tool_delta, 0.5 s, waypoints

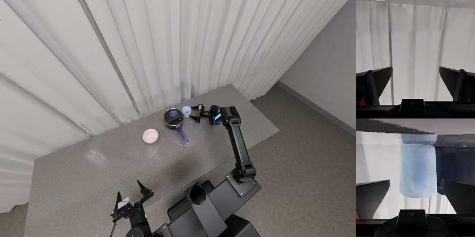R 110 825 565, -97 7 23, -23 2 -97, 85. L -218 602 6, -52 15 84, -85 3 -53, 85. Camera 884, 0 85 52, 100 0 0

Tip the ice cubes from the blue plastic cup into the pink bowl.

R508504544494501502491 L500500500
